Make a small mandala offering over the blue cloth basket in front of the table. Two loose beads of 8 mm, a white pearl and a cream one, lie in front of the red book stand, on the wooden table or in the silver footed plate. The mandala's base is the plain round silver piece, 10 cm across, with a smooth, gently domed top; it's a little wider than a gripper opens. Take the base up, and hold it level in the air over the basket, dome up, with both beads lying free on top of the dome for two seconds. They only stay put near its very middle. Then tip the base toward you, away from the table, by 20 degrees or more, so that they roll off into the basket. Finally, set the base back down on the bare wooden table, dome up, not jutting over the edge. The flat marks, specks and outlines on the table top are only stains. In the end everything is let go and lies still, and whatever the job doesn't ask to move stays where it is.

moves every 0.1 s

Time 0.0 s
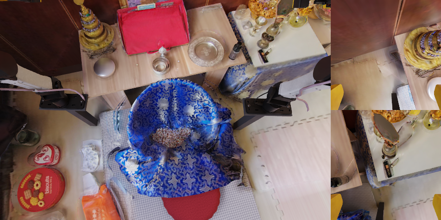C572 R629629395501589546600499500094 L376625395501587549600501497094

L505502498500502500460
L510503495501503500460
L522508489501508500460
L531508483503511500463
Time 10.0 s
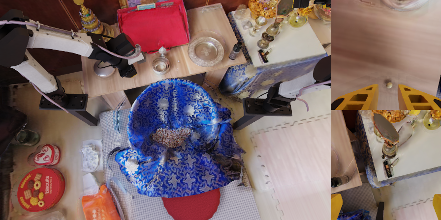C572 R629629395501589546600499500094 L463696364534592516544500410019

L499516499498500504500
L497517498497500505500
L498516498497501505500
L498514498497501504500
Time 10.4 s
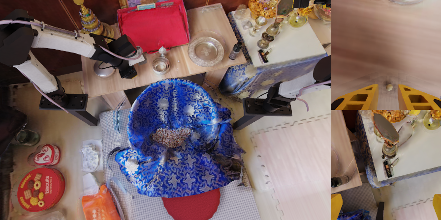C572 R629629395501589546600499500094 L463699363532594515543500410019

L498513499498501503500
L498512499498500503500
L498513499498500504500
L497514499498500504500
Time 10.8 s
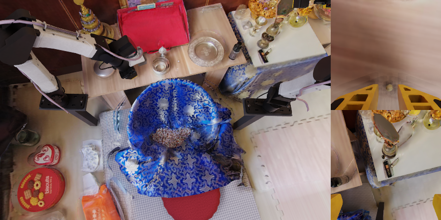C572 R629629395501589546600499500094 L463700363531594515543500410019

L498514499498500504500
L498514498498501504500
L498514498498501504500
L498513498498501504500
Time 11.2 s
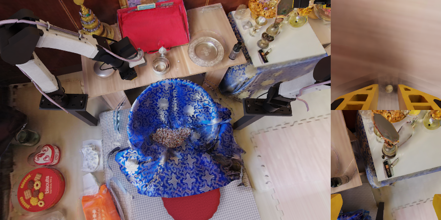C572 R629629395501589546600499500094 L462702363529595514543500410019

L498513499498500503500
L497513499497500503500
L500500500500500500500
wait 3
L500501500500500500488
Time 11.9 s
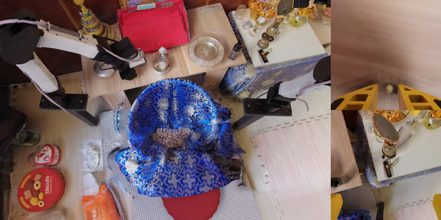C572 R629629395501589546600499500094 L462702363529595514543500410019

L500500500500500500488
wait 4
L500501500500500500506
hold
hold
hold
L502495500500500498500
L503490501501500497500
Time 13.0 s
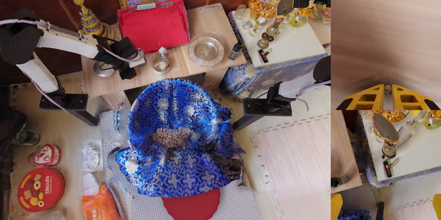C572 R629629395501589546600499500094 L462702363529595514543500410006

L506473504504500492500
L508460506506499488500
L490453513507495486500
L471454518507490487500
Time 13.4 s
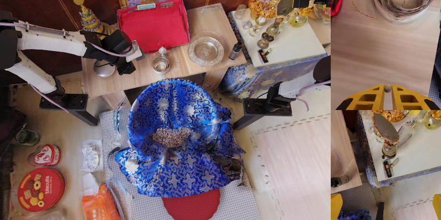C572 R629629395501589546600499500094 L463688365542588521545500411006

L458469519505487491500
L456481517504487494500
L455492513502488497500
L467498509500491499500
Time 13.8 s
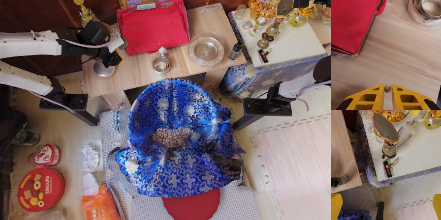C572 R629629395501589546600499500094 L450679370547582532557500418006

L467500507500491499500
L463504506500489500500
L458505506500488500500
L467504505501490500500
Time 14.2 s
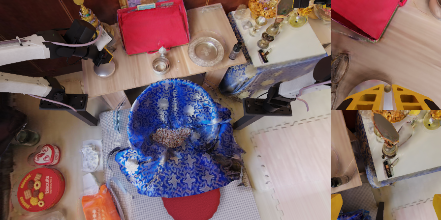C572 R629629395501589546600499500094 L440679372545581538565499424006

L475511503498493502500
L481518500495495505500
L483522499494496506500
L486520499494496506500
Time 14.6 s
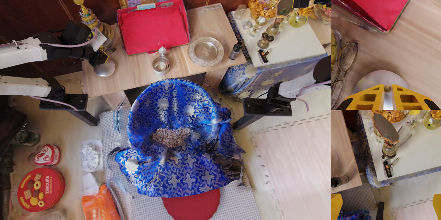C572 R629629395501589546600499500094 L435681373542581540569499428006

L487519499494497506500
L489517499495497505500
L490517498495498505500
L492517498495498505500
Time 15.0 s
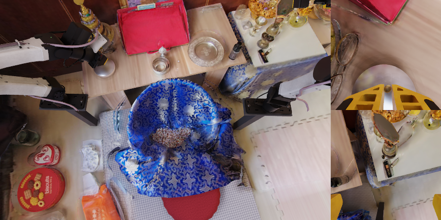C572 R629629395501589546600499500094 L432684373539584538570499429006

L493517499494498505500
L493516499495499505500
L493513499496499504500
L494510499497499503500
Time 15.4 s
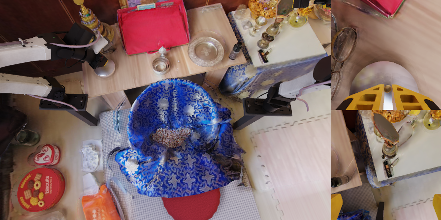C572 R629629395501589546600499500094 L432687372536586535571499429006

L494508500497499503500
L495508500497499503500
L495508500497499503500
L495507500498499502500
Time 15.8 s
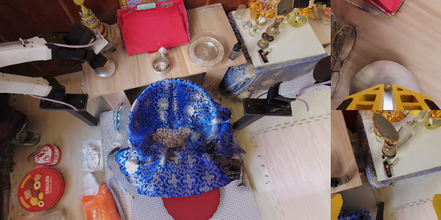C572 R629629395501589546600499500094 L432687372536587535571499429006

L495506500498499502500
L495506500498499502500
L495506500498499502500
L495506500498499502500
L495506500498499502500
L496506500498499502500
L497506499
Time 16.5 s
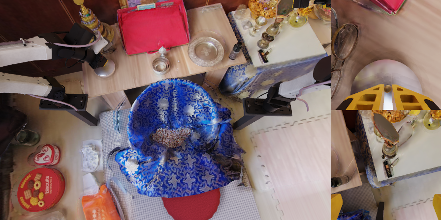C572 R629629395501589546600499500094 L431688373535587535572499430006

L498504499
L498502499
L499502500
hold
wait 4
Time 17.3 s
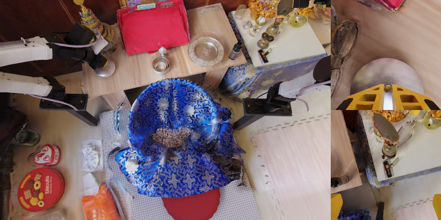C572 R629629395501589546600499500094 L430689372534588534572499430006

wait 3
L498502499499500501500
L497504498498500502500
L496506496498500503500
L496506496498500504500
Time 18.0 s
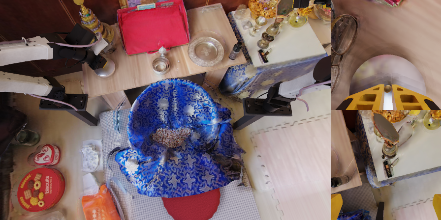C572 R629629395501589546600499500094 L429690372532589532572499431006

L496505497498500503500
L497506497498500503500
L497506498498500503500
L497506498498500503500
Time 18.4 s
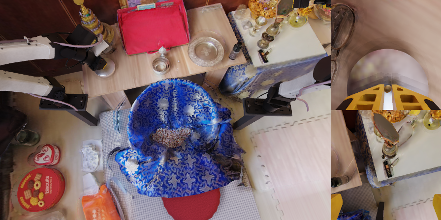C572 R629629395501589546600499500094 L428692371529591530572500431006

L498506498498500503500
L498505499498500503500
L498505499498500503500
L499504499
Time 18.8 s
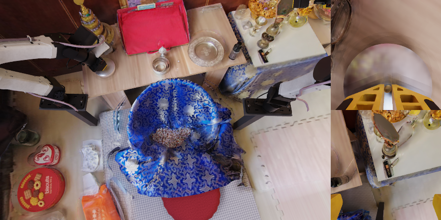C572 R629629395501589546600499500094 L428694370527592527572500431006

L500500500500500500500
hold
L500499500
L500498500
L500497500
L500496499
L500496499
L500496500500500500514
L501496501501500499512
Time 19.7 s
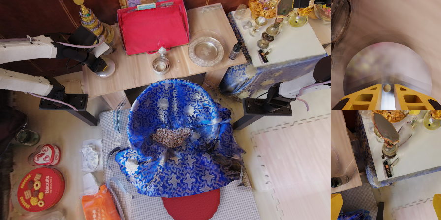C572 R629629395501589546600499500094 L427694370526593527572499431015

L501496501501500499507
L501496501
L501496501
L501496501
L501496501
L501496501
L502491503503500498500
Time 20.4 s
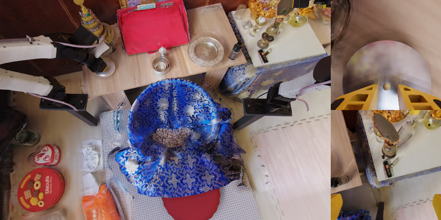C572 R629629395501589546600499500094 L427694369526593526572499431018

L504485505505500496500
L507471508510500491500
L510459510514500488500
L520448516513500488500
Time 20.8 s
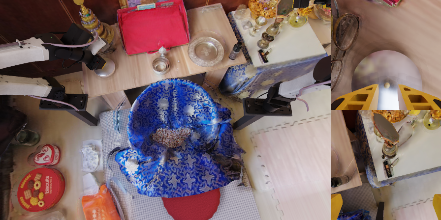C572 R629629395501589546600499500094 L429686371534587535572499431018

L529444520511501490500
L542443526507501493500
L550446527503501496500
L550460524501501498500
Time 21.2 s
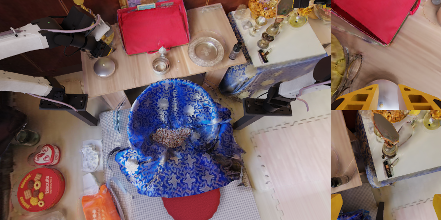C572 R629629395501589546600499500094 L441670378540583538570499429018

L547469521501500499500
L542475517500500500500
L531481513
L534483514500499499500
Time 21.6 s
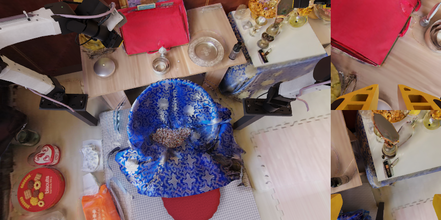C572 R629629395501589546600499500094 L453664383539584536569499428018

L538485513
L547485515500500499500
L535488510
L536490510500500499500
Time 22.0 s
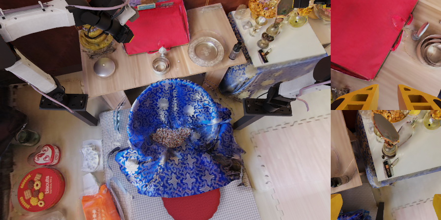C572 R629629395501589546600499500094 L463661386539585535568499427018

L540491509
L549493510500501500500
L537496507
L537498506
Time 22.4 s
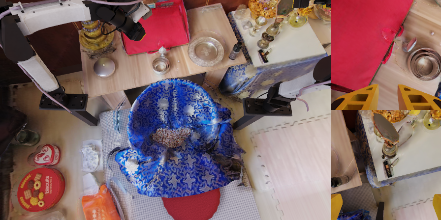C572 R629629395501589546600499500094 L475661388538587533567499426018

L540499505501499500500
L549501505500500500500
L538503503
L537506502500500500500
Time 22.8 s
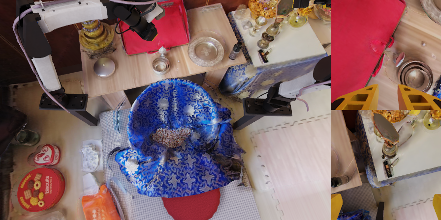C572 R629629395501589546600499500094 L487662389536588531566499425018

L540507500
L548510499501500500500
L536510497
L534513497500500501500
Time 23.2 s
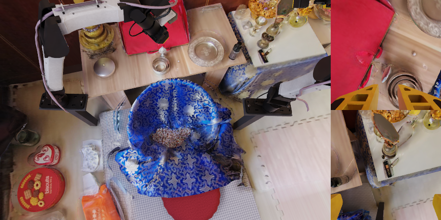C572 R629629395501589546600499500094 L498666388536589530565500424018

L536514496
L543519494501500501500
L533519492
L529524492500500502500
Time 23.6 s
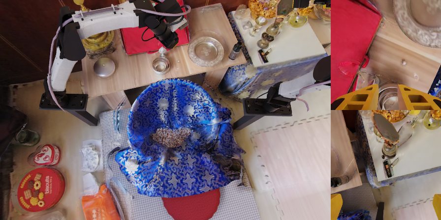C572 R629629395501589546600499500094 L508672386533590528564501423018

L527525493500499502500
L530528493500499502500
L525527492
L516527493500499502500
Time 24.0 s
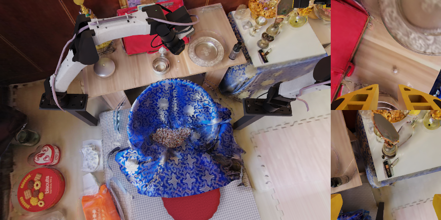C572 R629629395501589546600499500094 L514681384530591527563502423018

L509522496500499502500
L508519498500499502500
L508520498500499502500
L507519498
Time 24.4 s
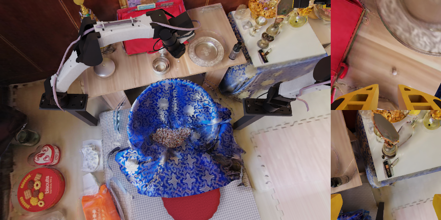C572 R629629395501589546600499500094 L515686384527593526564503423018

L507516497500499502500
L507511497
L507513497
L506513497501500501500
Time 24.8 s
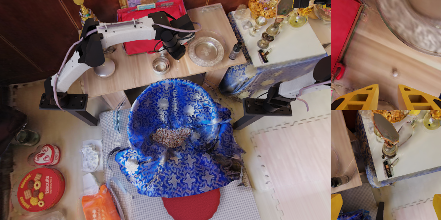C572 R629629395501589546600499500094 L515688384526593525564503423018

L505513497501500502500
L505516497
L506514496
L506510496
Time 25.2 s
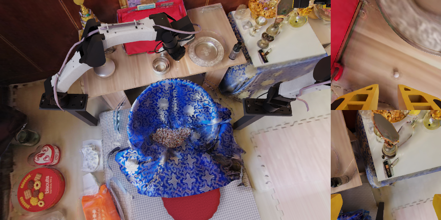C572 R629629395501589546600499500094 L515690384524594525564504423018

L506508497
L506508497
L506508497
L506507497
L506508497
L506508497
L506508497
L506508497
L506508497
L506506497
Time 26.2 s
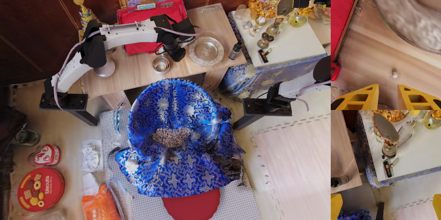C572 R629629395501589546600499500094 L515692383523594525563505423018

L505502499
L504497501
L503495503
L503495503
L503495502
L503495502
L503495502
L503495502
L503495502
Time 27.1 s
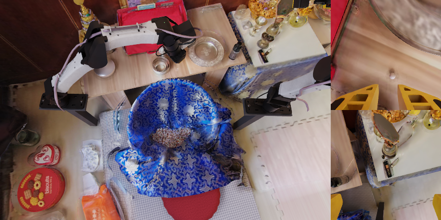C572 R629629395501589546600499500094 L515693382523594526563506423018

L503496502
L502497502
L501497501
L501498501
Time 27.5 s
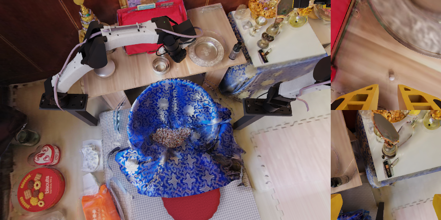C572 R629629395501589546600499500094 L516693382524594526563505423018

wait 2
L501501501
L502504501499500500500
L502507500
L501510500
L500511499
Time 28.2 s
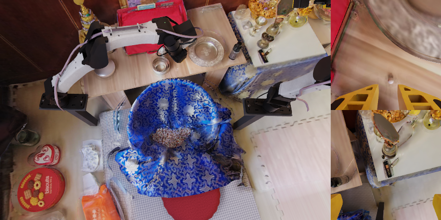C572 R629629395501589546600499500094 L517693383524593526564505423018

L501511498498500500500
L500513498
L498515497497501502500
L496518496496501503500
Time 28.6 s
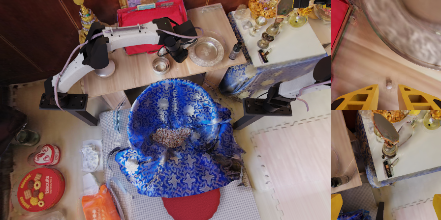C572 R629629395501589546600499500094 L518694383526593527564504423018

L495520496496501504500
L495517496496501503500
L496513496497501503500
L496511496497501502500
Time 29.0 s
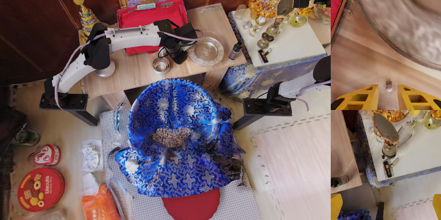C572 R629629395501589546600499500094 L518697383524593526564505423018

L496513496497501503500
L495514496497501503500
L495515496497501503500
L495513496497501503500
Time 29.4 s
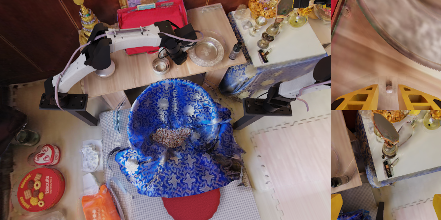C572 R629629395501589546600499500094 L517698383523594526564505423018

L495514496497501503500
L495515496497500503500
L495516496497500503500
L495515496497501503500
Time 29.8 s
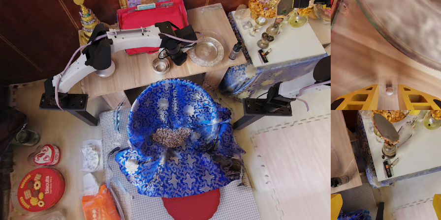C572 R629629395501589546600499500094 L517700383522594525564505423018

L495515496497501503500
L495515496497501503500
L495515496497501503500
L495515496497501503500
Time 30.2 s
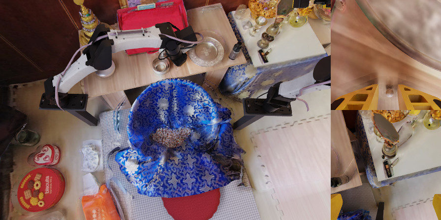C572 R629629395501589546600499500094 L517701383521594525564506423018

L495514496497501503500
L495513496497501503500
L500500500500500500500
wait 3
L500500500500500500488
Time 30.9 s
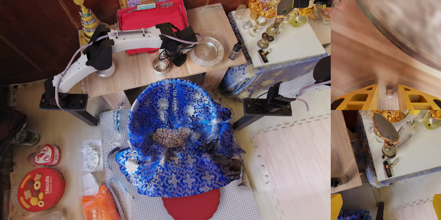C572 R629629395501589546600499500094 L517702383521595525564506423015

L500500500500500500488
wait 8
L501495500500500499500
L502489501501500498500
L504472502502500495500
L506456502503500492500
L505433504505500488500
